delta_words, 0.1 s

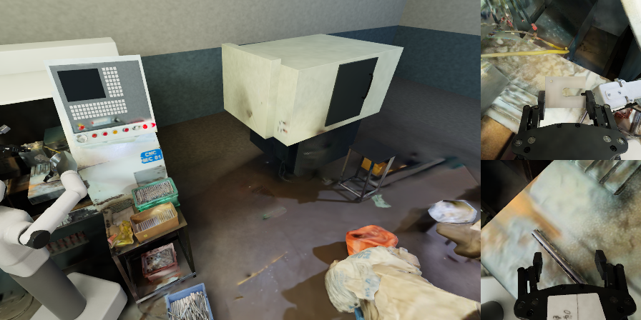R -1297 1065 1227, -70 69 18, 25 0 97, 66. L -1362 845 1245, 40 59 70, 86 1 -50, 50. Camera 1383, 0 60 80, 100 0 0

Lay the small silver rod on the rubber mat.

R left 1 down 6 near 2 tipaway 0 open 1 L right 0 close 43
